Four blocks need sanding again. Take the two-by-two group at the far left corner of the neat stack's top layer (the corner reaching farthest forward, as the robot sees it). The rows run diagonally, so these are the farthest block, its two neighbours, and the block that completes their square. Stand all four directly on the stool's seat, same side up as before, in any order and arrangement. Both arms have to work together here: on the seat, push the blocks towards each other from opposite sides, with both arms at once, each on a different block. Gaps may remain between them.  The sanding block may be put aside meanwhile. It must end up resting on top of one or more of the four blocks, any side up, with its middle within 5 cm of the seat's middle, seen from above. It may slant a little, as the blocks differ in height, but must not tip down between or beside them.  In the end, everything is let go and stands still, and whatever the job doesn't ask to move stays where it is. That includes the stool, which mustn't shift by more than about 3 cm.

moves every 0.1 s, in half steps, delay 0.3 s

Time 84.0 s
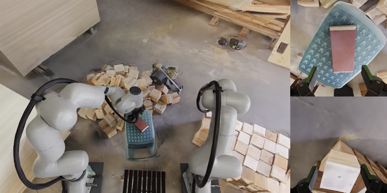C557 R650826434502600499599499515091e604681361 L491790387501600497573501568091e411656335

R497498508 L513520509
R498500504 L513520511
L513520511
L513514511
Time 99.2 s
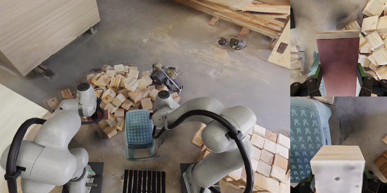C557 R529789384500600501600500509087e580648311 L423773385500600500490500600071e417648281

R401504466
R401506468
R399508468
R399506469
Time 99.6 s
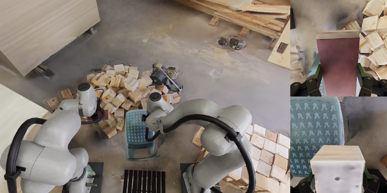C557 R516787379500600502600500509087e577648311 L423773384500600500490500600071e417648281

R399506469
R401506470
R401506468
R405516470
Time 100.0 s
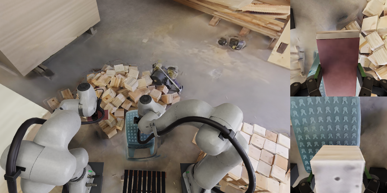C557 R502787375499600501600501509087e572650313 L423773384500600500490500600071e417648281

R411526471
R436526479
R455538485
R471544491
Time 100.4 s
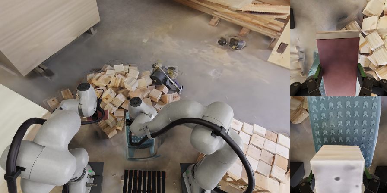C557 R488788371499600501600501509087e566653315 L423773384500600500490500600071e417648281

R479546494
R481538494
R483534494
R484528494
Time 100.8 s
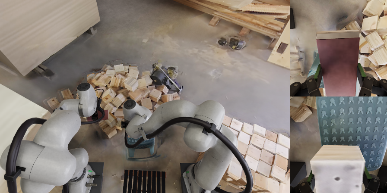C557 R484793369501600500600499509087e561655318 L423773384500600500490500600071e417648281

R486526495 Le510502499
R487520493 Le510502499
R487520493
R486520495
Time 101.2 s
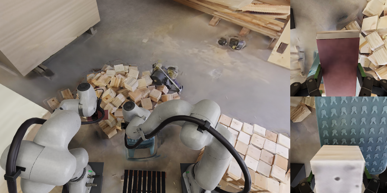C557 R483798369501600500600499509087e558657321 L423773384500600500490500600071e417648281

R488522495
R488520495
R488516495
R488510495 L502496502
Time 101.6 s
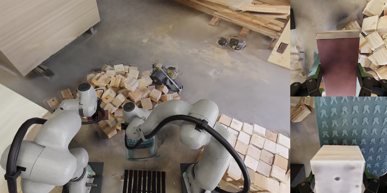C557 R483800369501600500600499509087e557658322 L423773384499600500491500600071e417648281

R488506495 L504496502
R490504495 L504496502
R492504495 L502496502
R496504498 L502496502
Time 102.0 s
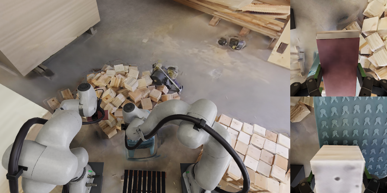C557 R483801369501600500600499509087e556659322 L423774384500600500489500599071e418648281

L500496502
R502502504 L500496502
R502500504 L500496500
hold
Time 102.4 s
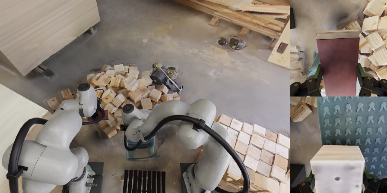C557 R481802368500600500600500509087e556659322 L423773384500600500490500600071e418648281

hold
hold
hold
hold
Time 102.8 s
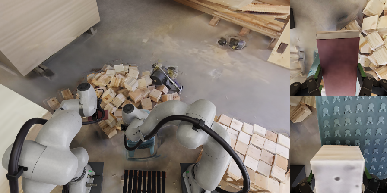C557 R482802369500600501600500509087e556659322 L423773385500600500490500600071e418648281

hold
hold
R502500500500498500514
hold
hold
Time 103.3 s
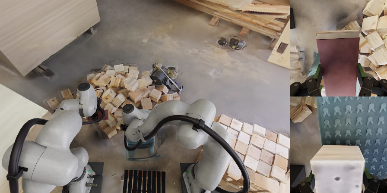C557 R481802369500600501600500509087e556659322 L423773385500600500490500600071e418649281

hold
R504502498
R504504496
R506504497
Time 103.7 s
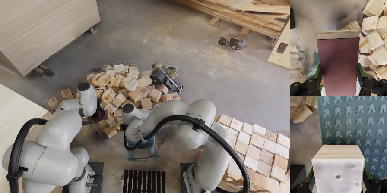C557 R481801369500600501600500509090e556659322 L423773385500600500490500600071e418649281

R506504497
R504504496
R504504496
R504502496
R504476498
R502450498
R506426501
R512404501
R538418506500494500500
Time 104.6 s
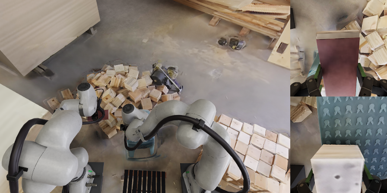C557 R481801369500600501600500510090e557659321 L423773385500600500490500600071e418649281

R563442511500490500500
R589474513498486500500
R603496513498486500500
R605506513498486500500
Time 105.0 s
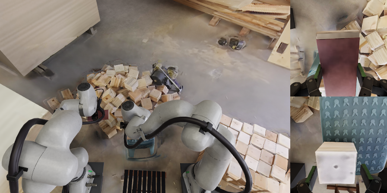C557 R484791371501600502599499513090e561655318 L423773385500600500490500600071e418649281

R599506514500486502500
R595504514500486502500
R593500516502486502500
R593498516502484502500
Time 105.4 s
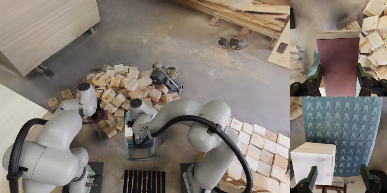C557 R499794374503600501598497521090e567653317 L423773384500600500490500600071e418649281

R595498516502484504500
R597498518502484502500
R597500518502486502500
R595500518504486502500
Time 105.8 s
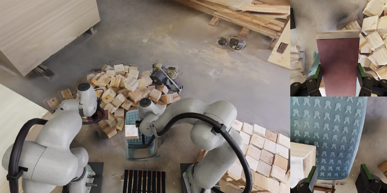C557 R512797377504600501595496530090e571651317 L423773384500600500490500600071e418649281

R594500520504484502500
R594500520504484502500
R596498520504484502500
R596498520504484500500
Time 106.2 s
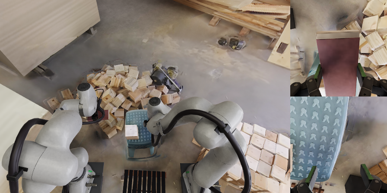C557 R526799380504600501593496537090e574650317 L423773384500600500490500600071e418649281

R594498520504484500500
R594500520504484500500
R592500520504484502500
R594500522504484502500
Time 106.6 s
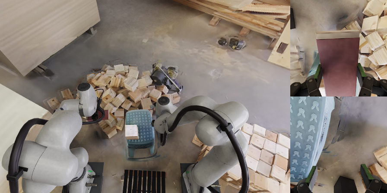C557 R540802383504600501589495545090e578650318 L423773384500600500490500600071e418649281

R594500522504484500500
R594502522504484500500
R592502522504484500500
R592506522504484500500
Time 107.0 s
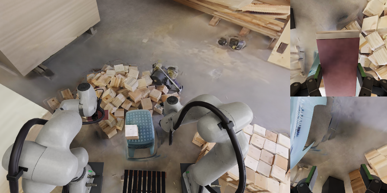C557 R554804386505600502585495553090e581650320 L423773384500600500490500600071e418649281

R592508524504484500500
R594510524504484500500
R594514526502484500500
R594518526502484500500
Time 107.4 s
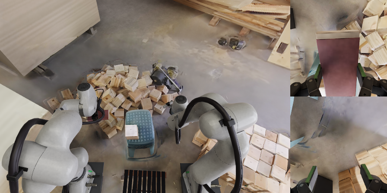C557 R567805389505600503580494560090e584650321 L423773384500600500490500600071e418649281

R594522526502484498500
R592524527502484498500
R592524527502486498500
R593524532502484500500
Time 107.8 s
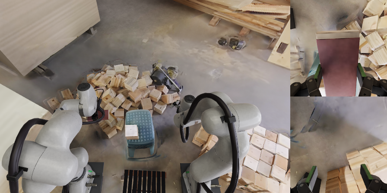C557 R581807392505600504574494567090e587651323 L423773384500600500490500600071e418649281

R595522536502486500500
R595522538502486500500
R588522539502488500500
R584524539502486500500
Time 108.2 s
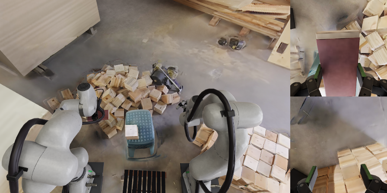C557 R595810394506600505567493574090e591652328 L423773384500600500490500600071e418649281

R582526539502486500500
R582526539502486500500
R584526539502488502500
R559520532502492502500
